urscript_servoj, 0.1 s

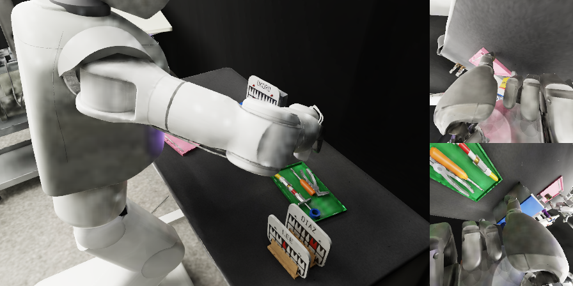R joints 88 -53 -20 85 -88 5 -7, 506 -216 128, 1 18 -98, -100 2 0, 77, tips -62 -49 201, -60 -140 200, -30 -74 98, -9 -79 96, 11 -86 85. L joints 94 -61 -77 97 -68 -55 4, 268 306 16, 6 -42 -91, 98 20 -2, 62, tips -59 58 199, -57 133 200, -25 80 101, -5 81 94, 14 86 83. Camera -126 -782 819, 40 66 -63, 86 -52 0
servoj([1.5326, -0.9328, -0.3415, 1.4871, -1.5416, 0.0820, -0.1235]) # right
rq_move(45) # right
set_thumb([-0.062, -0.049, 0.201]) # right
set_index([-0.060, -0.140, 0.200]) # right
set_middle([-0.030, -0.074, 0.098]) # right
set_ring([-0.009, -0.079, 0.096]) # right
set_little([0.011, -0.086, 0.085]) # right
servoj([1.6327, -1.0721, -1.3353, 1.6868, -1.1927, -0.9583, 0.0700]) # left
rq_move(86) # left
set_thumb([-0.059, 0.058, 0.199]) # left
set_index([-0.057, 0.133, 0.200]) # left
set_middle([-0.025, 0.080, 0.101]) # left
set_ring([-0.005, 0.081, 0.094]) # left
set_little([0.014, 0.086, 0.083]) # left

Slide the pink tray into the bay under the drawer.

rq_move(38) # right
set_index([-0.059, -0.140, 0.200]) # right
servoj([1.6186, -1.0726, -1.3252, 1.6818, -1.1978, -0.9610, 0.0647]) # left
rq_move(79) # left
set_index([-0.057, 0.132, 0.200]) # left
